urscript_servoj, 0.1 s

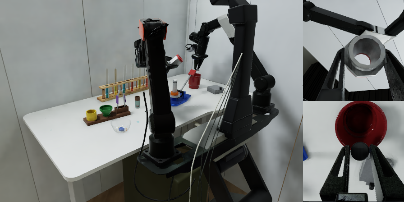R joints -2 128 -112 57 1 -5, 446 -342 139, 21 1 -98, 4 -100 0, 23. L joints -27 110 -55 -30 -68 -122, 287 10 250, -14 -98 -15, 85 -20 50, 42. Camera -496 756 501, 73 -57 -39, -61 -79 0
servoj([-0.0383, 2.2352, -1.9586, 0.9984, 0.0136, -0.0811]) # right
rq_move(193) # right
servoj([-0.4715, 1.9193, -0.9664, -0.5287, -1.1945, -2.1314]) # left
rq_move(142) # left

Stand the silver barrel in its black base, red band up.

rq_move(212) # right
servoj([-0.4646, 1.9174, -0.9567, -0.5314, -1.2010, -2.1367]) # left
rq_move(174) # left
